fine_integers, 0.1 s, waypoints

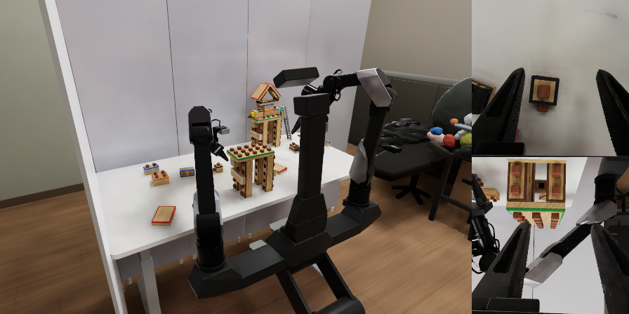R 188 -153 225, 3 70 -71, -100 4 0, 50. L 428 67 78, 7 -62 -78, -100 -9 -2, 64. Camera -638 602 613, 79 -45 -41, -49 -87 0
18777,-15336,22457,-17219,17915,7081,5038,42826,6743,7828,19286,-17715,6849,6422

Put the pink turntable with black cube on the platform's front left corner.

18849,-15321,22484,-17075,17884,7175,5204,43468,7457,6948,18892,-18068,6594,6308
